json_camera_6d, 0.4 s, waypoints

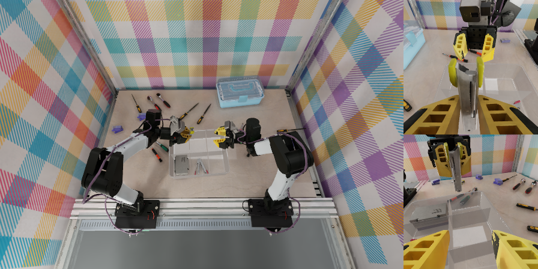R 71 12 942, -98 -3 17, 12 -82 56, 46. L -62 1 903, 94 7 33, 12 85 -51, 17. Camera 950, -1 -51 -86
{"right": {"position": [0.071, 0.012, 0.942], "rotation": [-0.126, -0.569, -0.812, 0.124, -0.822, 0.557], "gripper": 0.046}, "left": {"position": [-0.062, 0.001, 0.903], "rotation": [0.320, -0.520, -0.792, 0.119, 0.851, -0.511], "gripper": 0.017}}

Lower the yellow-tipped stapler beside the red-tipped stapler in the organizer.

{"right": {"position": [0.070, 0.001, 0.936], "rotation": [-0.006, -0.526, -0.850, 0.008, -0.850, 0.526], "gripper": 0.047}, "left": {"position": [0.008, -0.017, 0.915], "rotation": [0.002, -0.531, -0.847, -0.003, 0.847, -0.531], "gripper": 0.004}}
